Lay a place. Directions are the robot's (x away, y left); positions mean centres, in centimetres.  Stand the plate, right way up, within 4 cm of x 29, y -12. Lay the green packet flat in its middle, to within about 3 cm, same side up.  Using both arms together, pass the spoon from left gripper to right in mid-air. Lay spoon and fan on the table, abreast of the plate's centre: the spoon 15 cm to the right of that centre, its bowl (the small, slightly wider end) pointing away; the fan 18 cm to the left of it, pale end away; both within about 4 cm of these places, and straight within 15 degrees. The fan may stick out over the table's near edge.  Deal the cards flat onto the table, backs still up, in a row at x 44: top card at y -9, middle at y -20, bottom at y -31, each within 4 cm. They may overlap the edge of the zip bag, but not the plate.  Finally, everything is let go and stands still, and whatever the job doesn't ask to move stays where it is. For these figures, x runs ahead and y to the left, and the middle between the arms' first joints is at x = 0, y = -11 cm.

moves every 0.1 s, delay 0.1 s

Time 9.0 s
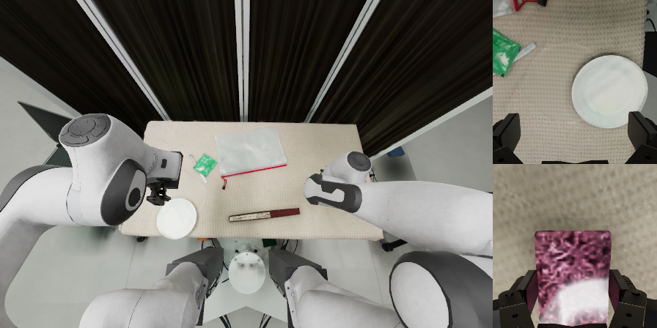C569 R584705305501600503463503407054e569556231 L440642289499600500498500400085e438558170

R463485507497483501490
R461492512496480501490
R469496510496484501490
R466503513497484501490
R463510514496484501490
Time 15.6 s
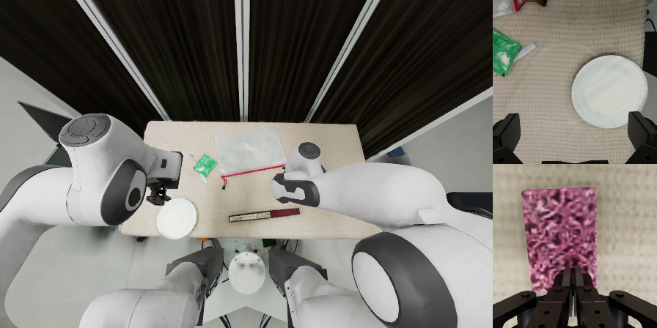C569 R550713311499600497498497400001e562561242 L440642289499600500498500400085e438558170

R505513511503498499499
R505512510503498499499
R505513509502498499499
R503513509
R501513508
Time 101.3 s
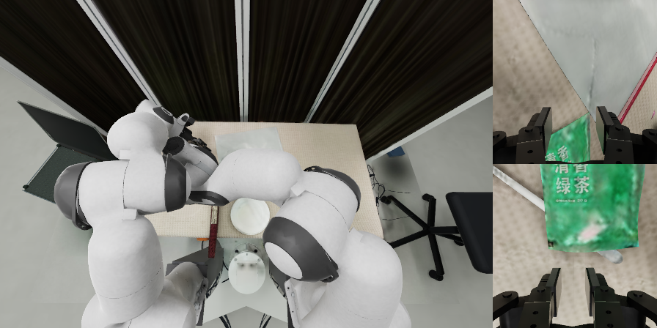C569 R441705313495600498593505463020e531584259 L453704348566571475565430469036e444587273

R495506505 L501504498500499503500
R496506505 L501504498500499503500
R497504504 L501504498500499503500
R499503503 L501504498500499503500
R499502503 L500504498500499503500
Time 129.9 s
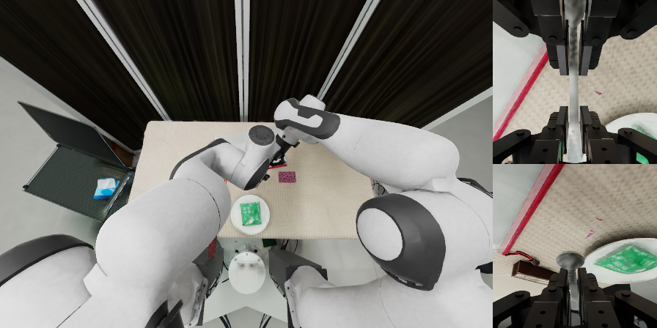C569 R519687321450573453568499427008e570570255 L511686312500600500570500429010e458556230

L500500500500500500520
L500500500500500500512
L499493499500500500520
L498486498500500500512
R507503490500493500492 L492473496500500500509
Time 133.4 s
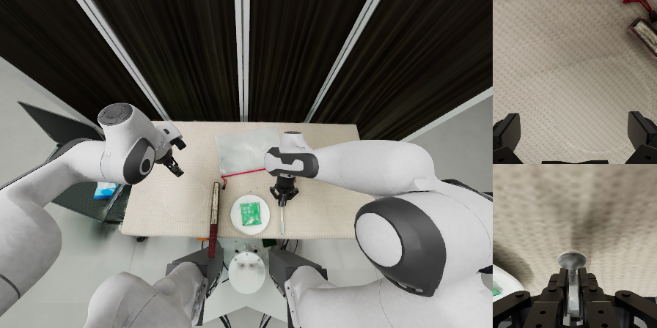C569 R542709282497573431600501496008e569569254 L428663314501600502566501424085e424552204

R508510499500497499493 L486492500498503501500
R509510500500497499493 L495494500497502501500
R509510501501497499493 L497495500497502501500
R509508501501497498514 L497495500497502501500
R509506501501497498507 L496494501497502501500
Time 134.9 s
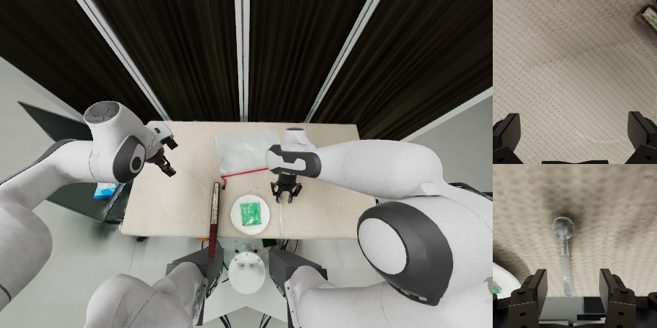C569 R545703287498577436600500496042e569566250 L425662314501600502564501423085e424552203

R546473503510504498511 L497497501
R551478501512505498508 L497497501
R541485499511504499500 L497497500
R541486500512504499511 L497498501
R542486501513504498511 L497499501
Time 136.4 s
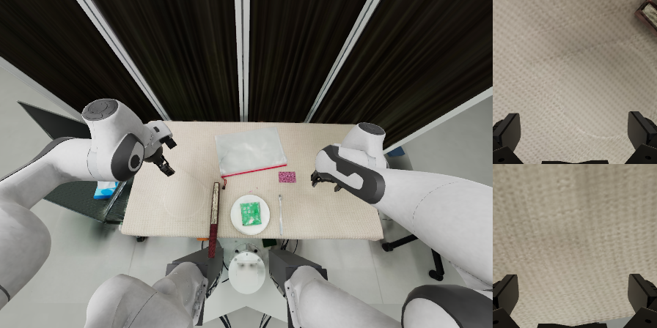C569 R585689297495596472597498477085e569553223 L424661314500600501564501423084e425552203

R519493498507502500500
R516493497505501500500
R514494497504501500500
R513494497504500500500
R513495497504500500500
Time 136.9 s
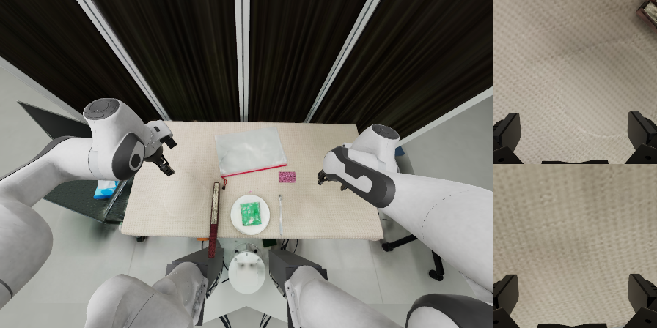C569 R591687298495598479596499474085e569553221 L424662314499600500563501423084e425551204

R513495497504500500500
R510496496503500500500
R508496495
R505497495
R504497495
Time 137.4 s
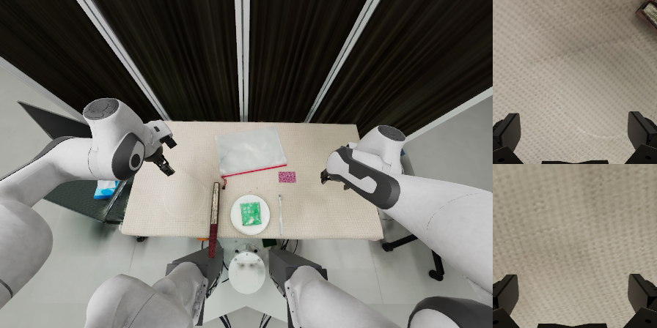C569 R593686299495598481596499473085e569552220 L424662314500600500564500423084e425551204

R504498495
R504498495
R504498495
R504498495
R504498495
R504498495
R503498496
R501498498
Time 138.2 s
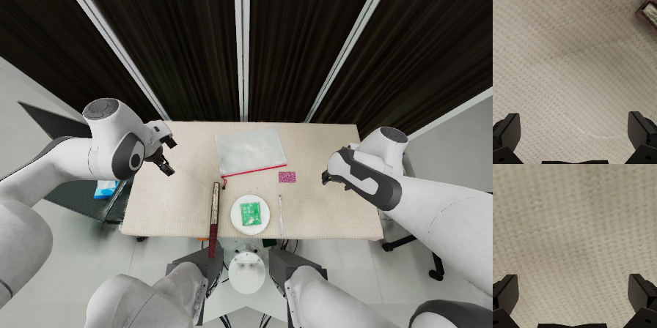C569 R594686298495598482596500473085e568552219 L424662314500600500564500423084e425551204

hold
hold
hold
hold
hold
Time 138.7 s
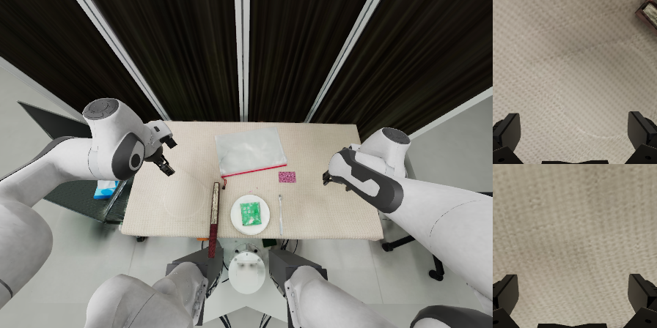C569 R595685297495598483596500474085e568552218 L424662314500600500564500423084e425551204

hold
hold
hold
hold
hold
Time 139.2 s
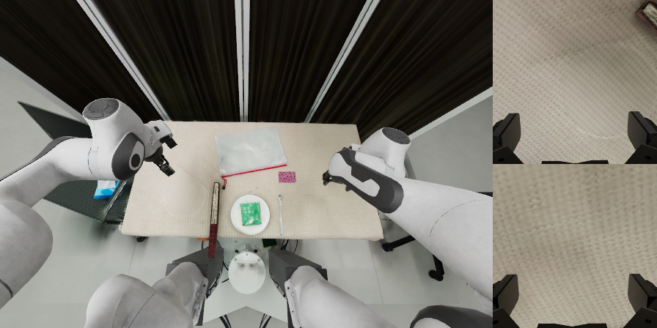C569 R595685297495598483596500474085e568552218 L424662314500600500564500423084e425551204

hold
hold
hold
hold
hold
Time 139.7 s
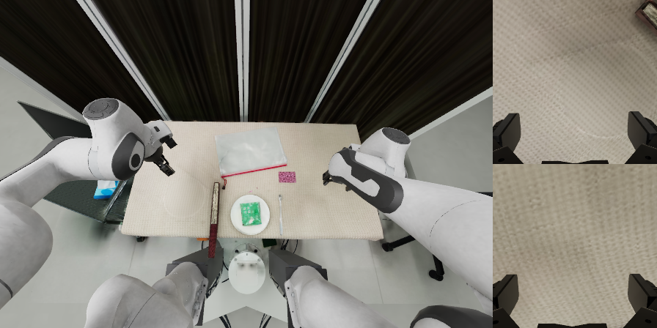C569 R595685297495598483596500474085e568552218 L424662314500600500564500423084e425551204

done
